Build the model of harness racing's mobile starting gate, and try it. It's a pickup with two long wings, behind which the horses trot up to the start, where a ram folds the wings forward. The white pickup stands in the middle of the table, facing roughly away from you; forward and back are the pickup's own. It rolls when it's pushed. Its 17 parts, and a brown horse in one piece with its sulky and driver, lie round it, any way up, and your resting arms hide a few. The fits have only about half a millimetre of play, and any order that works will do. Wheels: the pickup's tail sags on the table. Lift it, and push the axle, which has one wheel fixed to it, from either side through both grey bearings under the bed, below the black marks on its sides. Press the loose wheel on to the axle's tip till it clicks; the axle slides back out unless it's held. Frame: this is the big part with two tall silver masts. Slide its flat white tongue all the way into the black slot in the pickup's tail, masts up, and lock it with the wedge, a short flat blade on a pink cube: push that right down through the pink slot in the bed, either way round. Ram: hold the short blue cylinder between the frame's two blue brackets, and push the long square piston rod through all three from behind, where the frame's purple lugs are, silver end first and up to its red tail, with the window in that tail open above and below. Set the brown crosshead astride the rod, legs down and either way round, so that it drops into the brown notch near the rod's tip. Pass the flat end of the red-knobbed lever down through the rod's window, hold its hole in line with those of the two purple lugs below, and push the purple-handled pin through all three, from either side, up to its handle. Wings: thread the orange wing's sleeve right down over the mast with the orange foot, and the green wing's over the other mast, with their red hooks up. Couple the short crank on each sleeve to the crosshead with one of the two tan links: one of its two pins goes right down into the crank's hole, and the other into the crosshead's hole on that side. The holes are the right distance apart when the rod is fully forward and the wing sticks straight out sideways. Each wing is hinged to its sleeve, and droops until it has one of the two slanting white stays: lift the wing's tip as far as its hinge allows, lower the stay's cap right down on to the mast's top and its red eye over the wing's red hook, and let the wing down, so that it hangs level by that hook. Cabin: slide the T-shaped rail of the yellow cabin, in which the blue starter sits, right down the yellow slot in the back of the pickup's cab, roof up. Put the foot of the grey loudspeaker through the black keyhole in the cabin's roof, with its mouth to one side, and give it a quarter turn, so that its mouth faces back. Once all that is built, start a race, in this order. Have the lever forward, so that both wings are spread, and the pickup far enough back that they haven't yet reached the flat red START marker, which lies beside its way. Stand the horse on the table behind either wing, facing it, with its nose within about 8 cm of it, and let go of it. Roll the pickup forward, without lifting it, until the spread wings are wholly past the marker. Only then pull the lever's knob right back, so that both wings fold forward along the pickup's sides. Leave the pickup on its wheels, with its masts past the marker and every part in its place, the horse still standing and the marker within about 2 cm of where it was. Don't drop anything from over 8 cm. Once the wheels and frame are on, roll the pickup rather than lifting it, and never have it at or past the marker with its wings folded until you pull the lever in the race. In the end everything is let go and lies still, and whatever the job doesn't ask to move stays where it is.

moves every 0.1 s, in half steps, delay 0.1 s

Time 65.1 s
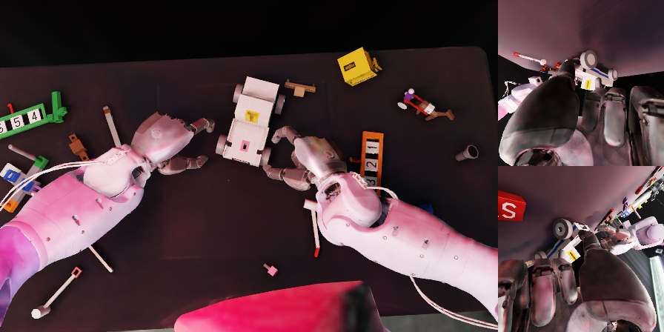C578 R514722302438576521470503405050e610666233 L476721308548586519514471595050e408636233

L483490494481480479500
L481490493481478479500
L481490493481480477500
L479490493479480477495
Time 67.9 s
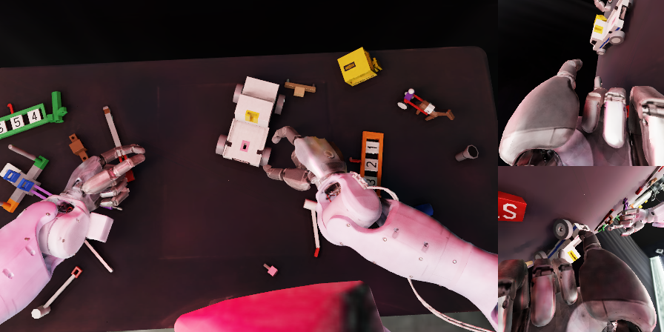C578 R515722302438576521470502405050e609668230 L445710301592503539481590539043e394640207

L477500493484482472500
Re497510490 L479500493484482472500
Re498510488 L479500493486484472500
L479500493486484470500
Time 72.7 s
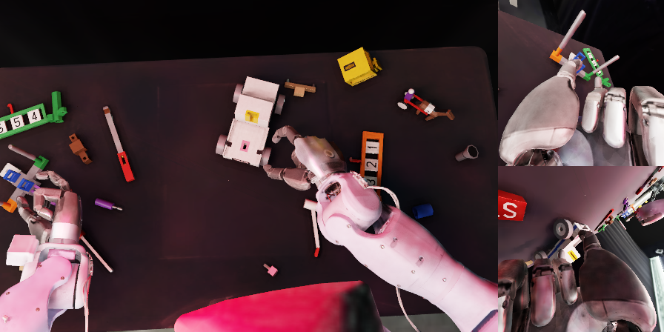C578 R515722302439576521470502405051e604678219 L389713284418509557557497582043e391642185

L496506499
L496506499500498498500
L496504501501496496500e508520485
Re486514482 L496504501e509520481
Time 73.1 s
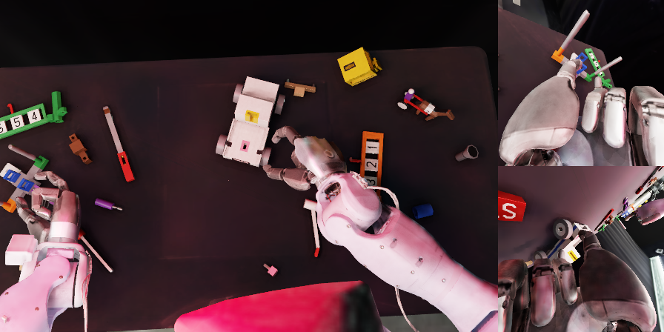C578 R514722302438576521470502405051e603679219 L388714284417510555555496583043e392644184

Re485516480 L496508499499498496500
L496506499
L496506499499498496500
L496504501e510522483
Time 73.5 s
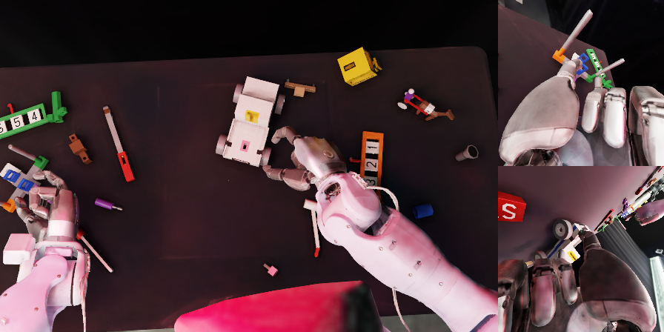C578 R514722302438576521470502405051e602680217 L387715284417513554554495584043e393647181

Le510522483
Re490510487 L501506496
Re491508489
hold
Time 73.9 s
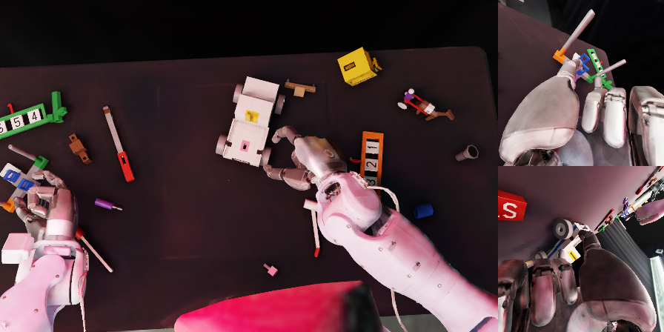C578 R515722302439576521470503405051e601681216 L387716284417514554554495584043e394649179

hold
hold
hold
hold
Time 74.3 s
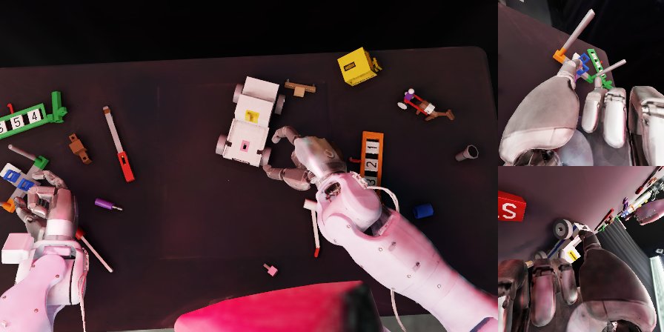C578 R514722302438576521470502405051e601681215 L387716284417514554554495584043e394649179

hold
hold
L496506503500498500500
L491512505
L491512507
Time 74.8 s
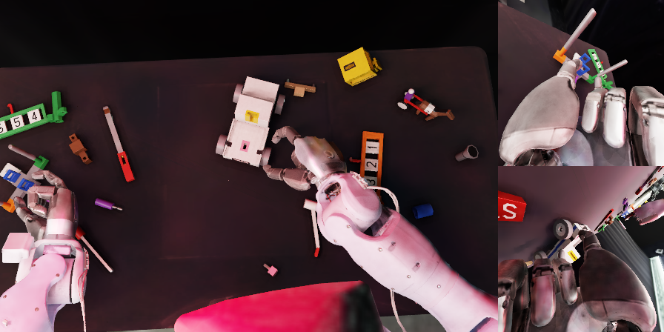C578 R515722302438576521470502405051e601681215 L386717285416514553553495585043e395650179

L491510507e518530486
L493508505e521534481
L494514499
L494510503
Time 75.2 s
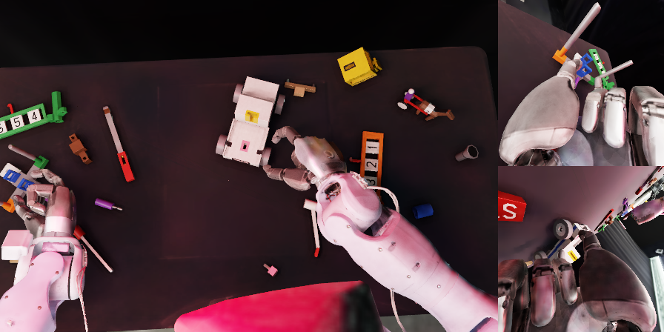C578 R515722302438576521470502405051e601681215 L384719286416514553553495585043e398655177

L496504503
L497504504e516522488
L496504503e520528487
L496510499
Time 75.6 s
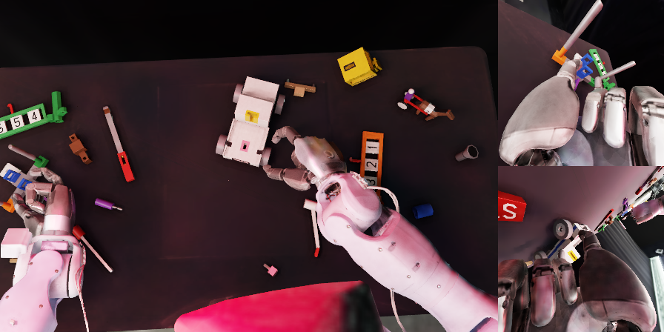C578 R515722302438576521470502405051e601681215 L383720287416513553553495585043e400658177

L496506501
L497504504
L497504504e513516494
L496504503e515520492
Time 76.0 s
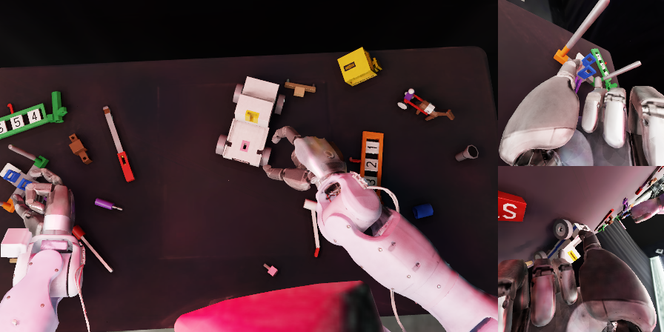C578 R515722302438576521470502405051e601681215 L382721287416514553553495585043e401660176

L496508499
L496504501
L497504504500500500487
L497504504500500500487
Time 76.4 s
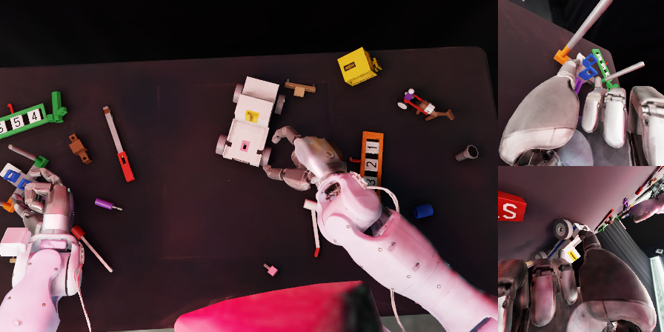C578 R515722302438576521470502405051e601681215 L381722287416514553553495585039e403662175

L496504503
L498502502e510512497
L500500502502500500471e511512495
L500502500500500500471
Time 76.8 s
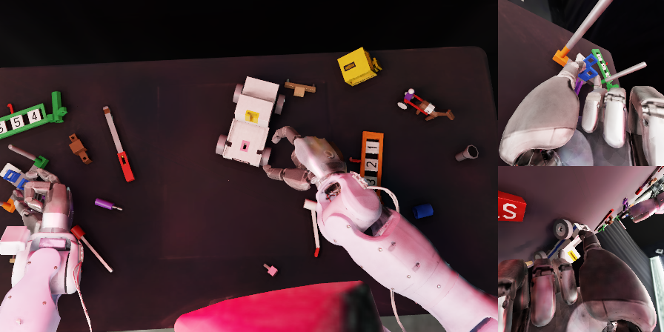C578 R515722302438576521470502405051e601681215 L381723288416514553553495585025e404663175

L500500500500500500481
L500500500500500500481
L500500500500500500481
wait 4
R509476525510496503500 L512464498500504500490
R518450549521494507500 L525428497502508500490
R501444565519496507500 L543426494504516503490
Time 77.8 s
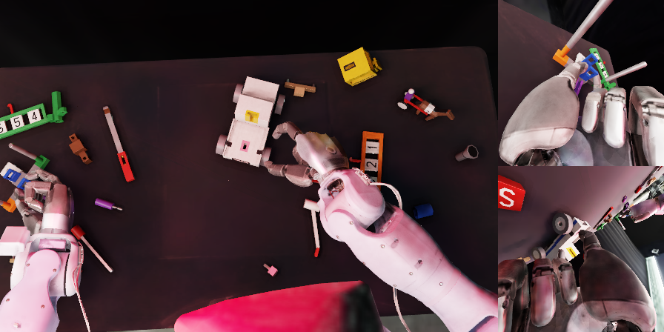C578 R516718306437574524472507404051e601681217 L383718288418514555555495584021e403661174

R479450568512496504500 L564440490502524502490
R480468544506498503506 L549462492502518502490e493478479
R490486517502500502506 L529478498502510500490e502496484
R495494509 L523486497500508500490
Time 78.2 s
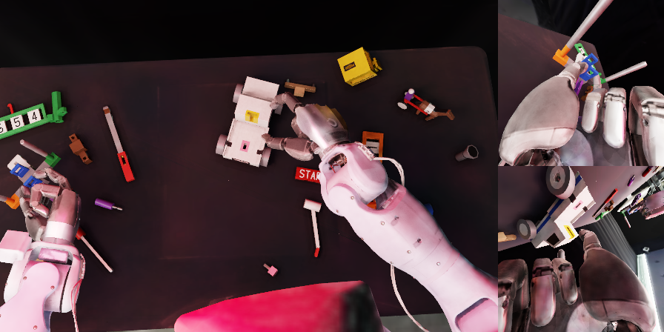C578 R513710317434570528474514405054e598680223 L393707286425512565565494576021e399653169

R494494511 L521484497500508500490
R494492511 L523484497502508500490
R495492509502500500500 L523484497502508500490
R495494507e486508498 L518486498502508502490
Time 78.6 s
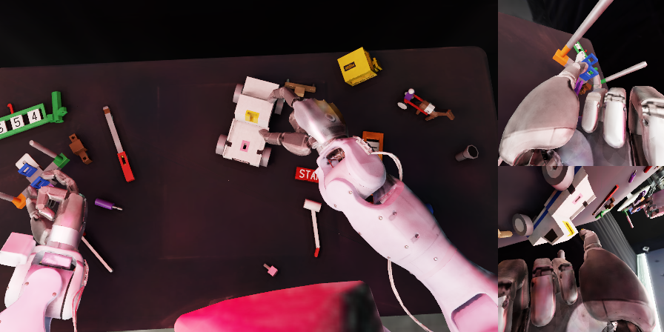C578 R512709319434570528474514405056e597680224 L398704286429512570569494572021e398651168

R495496507e486508498 L518486498502508500490e503498490
R495498507 L520482499502508500490e504500488
R497498508 L523484497500508500490
R497498506 L523484497500508502490
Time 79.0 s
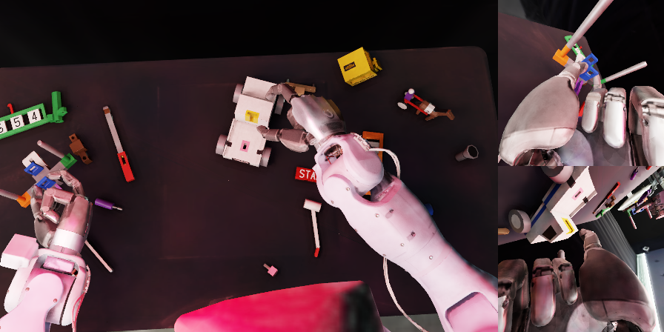C578 R511708320434569529474515405056e595681225 L403701285433511574573493567021e397650166

R495498505502498500500 L523484497502508502490
R495498507 L522482499502508500490
R497498508 L518486498502506500490
R497500506500500500507e486508496 L518486498502508500490
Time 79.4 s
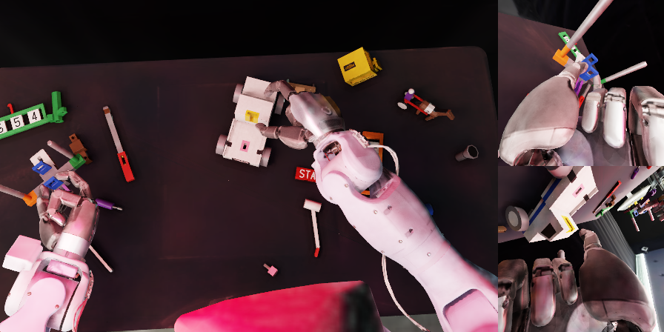C578 R510707322434569529474515405056e594681226 L407698285438510577577493563021e396647166

R495502505500500500507e484508496 L520484499502508500490
R493502505 L523484497500508500490
R495502507 L523484497500508500490
R495502507 L523484497502508500490e501496492
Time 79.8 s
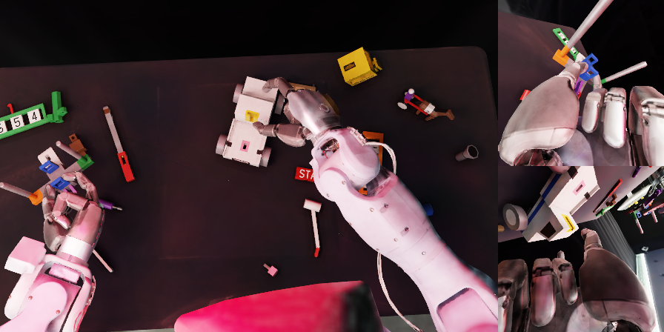C578 R509708323434569529474515405062e591682226 L412695284442510581581493559021e395644165

R495502507 L523484497502508500490e503498492
R496502503 L514490500
L514490500500506502490
L520488499502508502490
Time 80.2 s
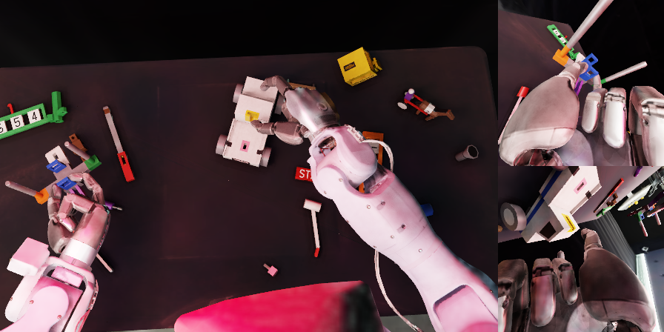C578 R508708324434569529475515405062e590682227 L416692284446509584584493555021e395643165

L525492497502510500490
L527492497502510500490
L527496497502510500490
Re493506493 L529500498502510500490
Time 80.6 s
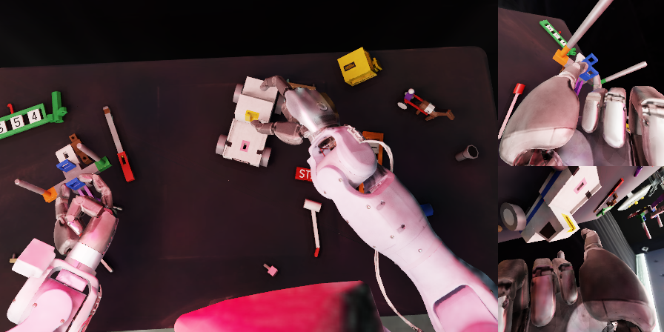C578 R508708324434569529474515405062e590682227 L421691284452508587587493549021e394642165

Re491506493 L527502497502510500490
L527504497502510500490
L527508497502510500490
L525508497502510500490
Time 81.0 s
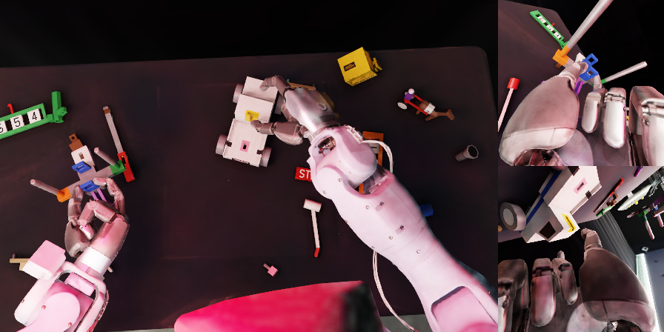C578 R508708324434569529474515405062e589683226 L427692283458507591590493542021e394642166

L524508499502508500490
L524508499502508500490
L525506497502510500490
L525508497502510500490
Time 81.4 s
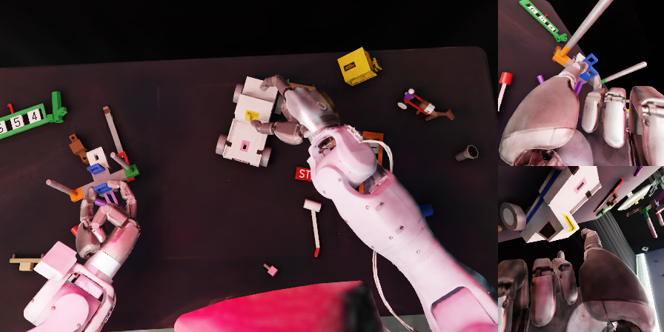C578 R508708324434569529474515405062e589683226 L432694282464507593593493536021e395644166

L524508499502508500490e508518497
L526508499502508500490
L525510497502508500490
Re493506493 L525508497502510500490
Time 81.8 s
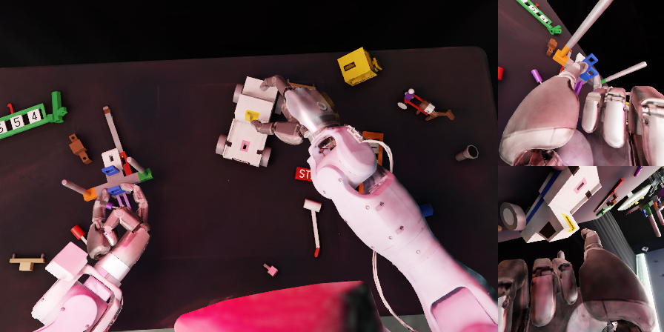C578 R508708324434569529474515405062e589683226 L438696282471506595595493530021e396647166

Re491506493 L527508497502510500490
L524508499502508500490
L524508499502508500490
L525508497502510500490
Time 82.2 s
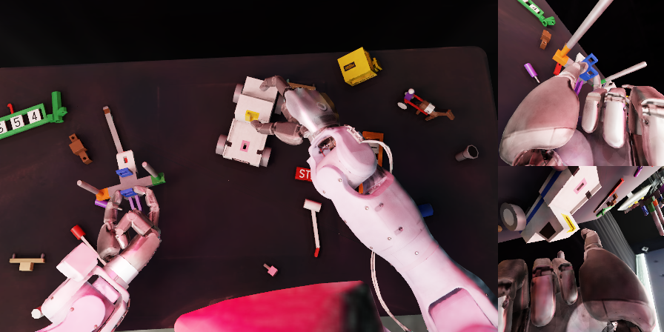C578 R508708324434569529475515405062e588684225 L443699281477505597597493523021e397649167

L525508497502510500490
L527508497502508500490
L526508499502508500490
L524508499502510500490
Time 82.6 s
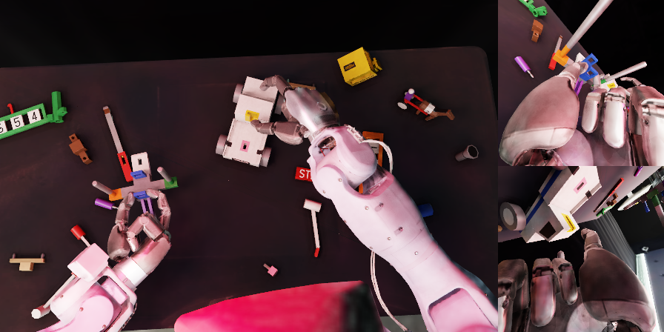C578 R508708324434569529474515405062e588684225 L448701281483504599598494517021e398652167

L525508497502510500490
L525508497500508500490
L527508497500508500490
L526508499502510500490
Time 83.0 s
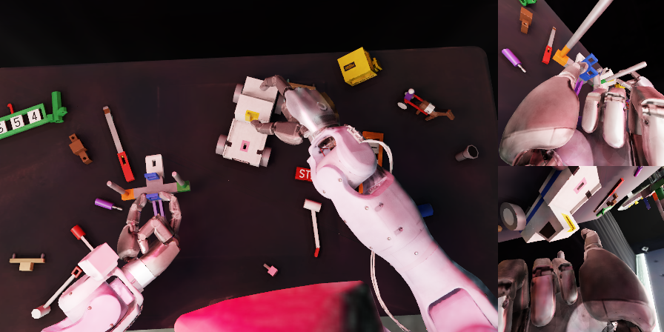C578 R508708324434569529474515405062e588684225 L454703280490503599599494510021e400654168

L524508499502510500490
Re491506493 L525508497502508500490
Re491506493 L525508497502508500490
L527508497502510498490
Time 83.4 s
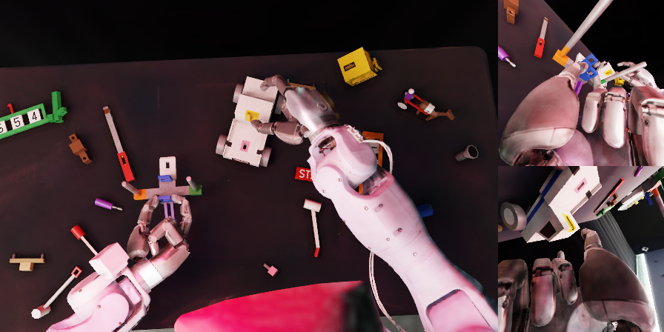C578 R509708324434569529474516405062e587684224 L459705280497503600600495503021e401657169

L527508497502510498490
L524508499502508500490
L524508499502508500490
L527508497502510500490
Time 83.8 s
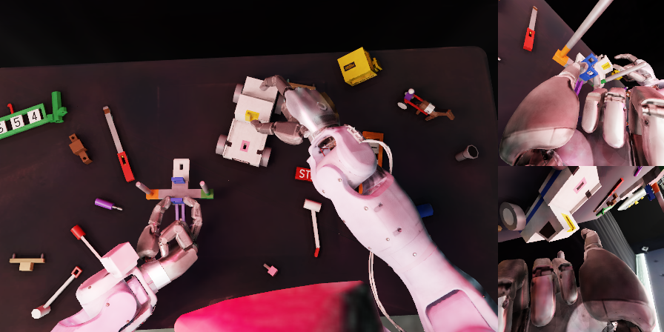C578 R508708324434569529474515405062e587684224 L464707279503502600600495497021e403660170

L527508497502510500490
L525508497502508500490
L525508497500508500490
L526508499500510500490
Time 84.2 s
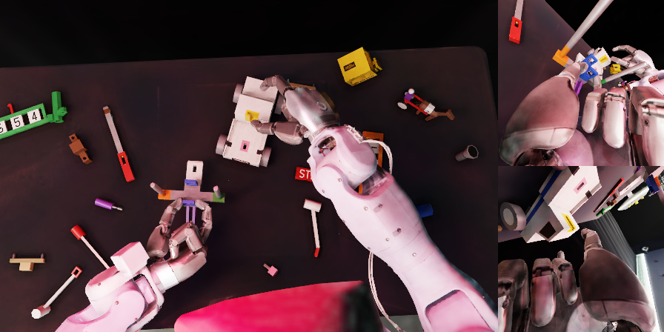C578 R508708324434569529474515405062e587685224 L470710278510501599599495490021e404662172

L526508499502510500490
L525508497502508498490
L525508497502508498490
L524508499502510500490
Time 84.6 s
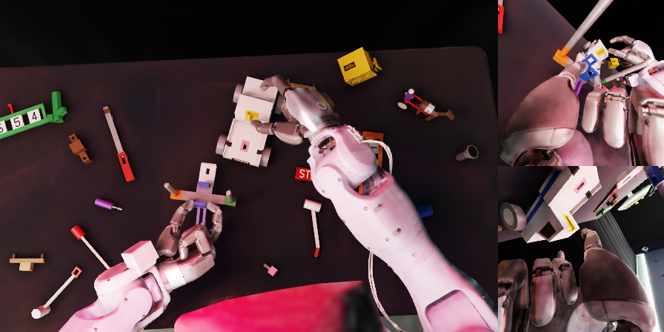C578 R508708324434569529474515405062e587685224 L475712278517500599598495483021e406665173

L516502500502506500490
L514502500502504500490
L516506498500506500490
Re493506493 L516506498500506500490
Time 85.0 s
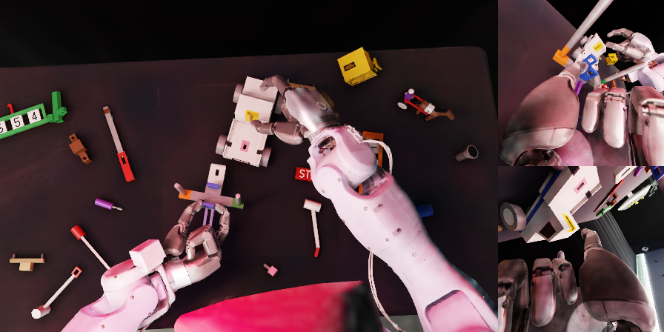C578 R508708324434569529474515405062e587685224 L479713278521500598598496479021e407667175

Re491506493 L514504500502504500490
L514504502502504498490
L514504502500506498490
L512504500
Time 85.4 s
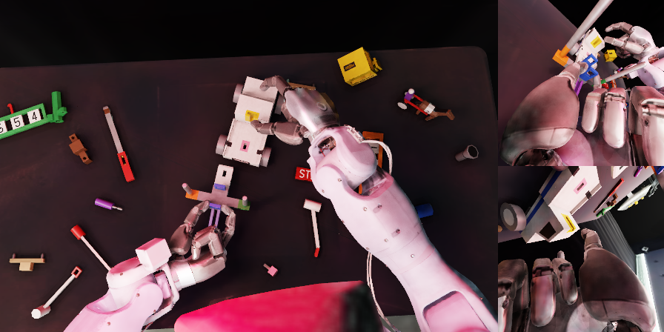C578 R508708324434569529475515405062e586685223 L482715278525500597597496475021e408668176

L510504501502504500490
L508504501
L508504501
L508504501
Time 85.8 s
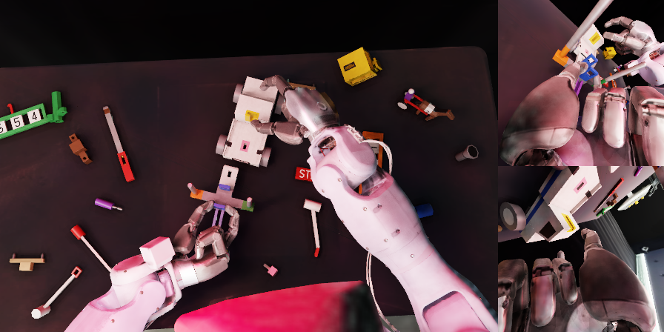C578 R508708324434569529474515405062e586685223 L484716278527499596596496473021e409669177

L506502503500502500490
L506502503
L506500501502502498490
L504502501
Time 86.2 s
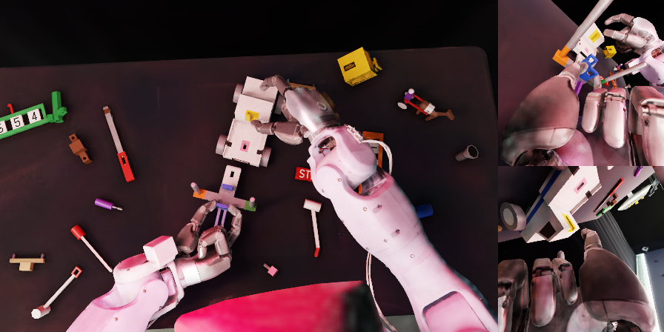C578 R508708324434569529474515405062e586685223 L485717278528499596596496472021e410670178

L503502504500502500490
L505502505e496500512
L506504503
L502504502
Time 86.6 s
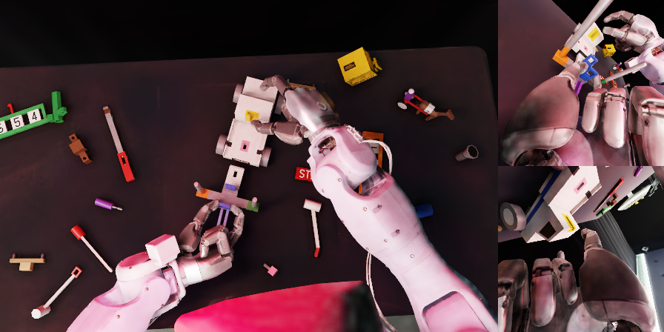C578 R508708324434569529474515405062e586685223 L486718278529499596595496471021e410671179

L504504503502502500490
L505504505
L506502503
hold
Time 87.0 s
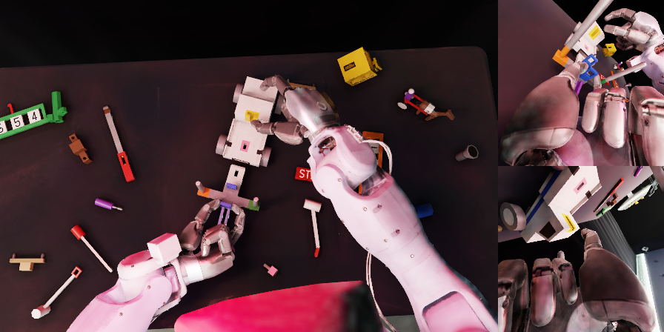C578 R508708324434569529474515405062e585685223 L487719279530499595595497470021e411671180

hold
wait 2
R498506502
R496514503
R493514505
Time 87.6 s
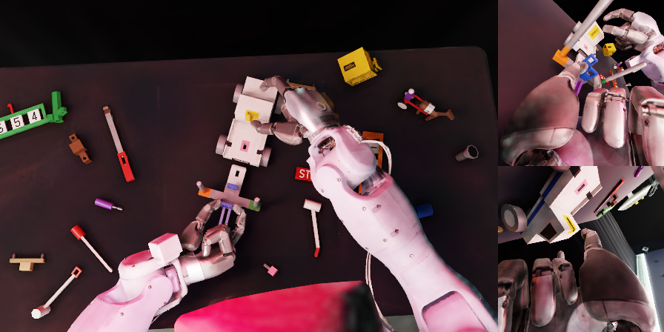C578 R508709324434569529474515405062e585685223 L487719279530499595595497470021e411671180

R496512503
R496510503
R496510503
R496508503
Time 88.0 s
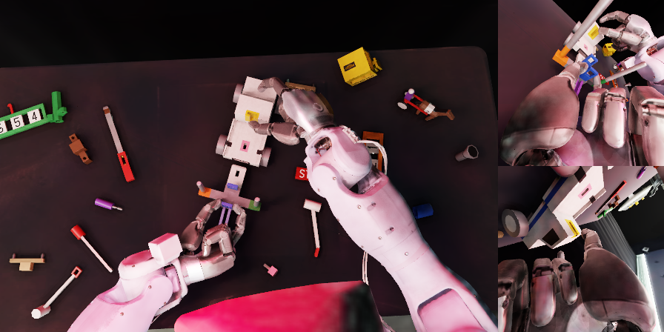C578 R507712325434569529474515405062e584686224 L487719279530499595595497470021e411671180

R496506501
R496506501
R498506502
R498504502
